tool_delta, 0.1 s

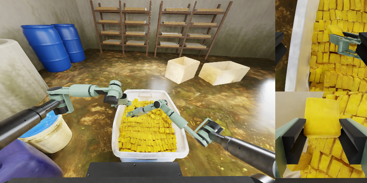R -57 712 549, -62 74 26, 78 56 29, 36. L -112 553 521, -3 91 42, 100 -1 9, 74. Base. Camera 1027, 1 61 79, 100 -2 0

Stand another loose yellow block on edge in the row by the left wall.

R492489493503496540495 L500500500500500500502 B500500500
